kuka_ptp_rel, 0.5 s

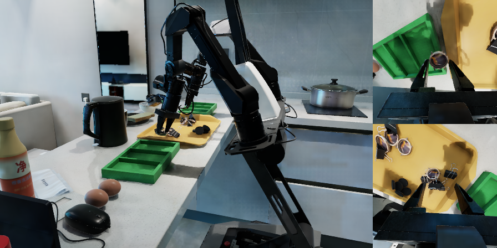R joints 34 116 -64 2 -7 2, 352 -103 99, 27 20 -94, 47 -88 -6, 65. L joints -24 111 -46 1 24 -9, 311 249 70, 24 20 -95, -19 -95 -24, 44. Camera -152 1132 389, 37 -89 -28, -92 -38 0

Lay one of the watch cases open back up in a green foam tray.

R: PTP_REL {A1 0.99, A2 5.26, A3 -11.98, A4 13.47, A5 -1.56, A6 5.22}
R: GRIP(58.6)
L: PTP_REL {A1 13.75, A2 -3.53, A3 6.34, A4 -6.51, A5 -11.33, A6 19.55}
L: GRIP(33.5)
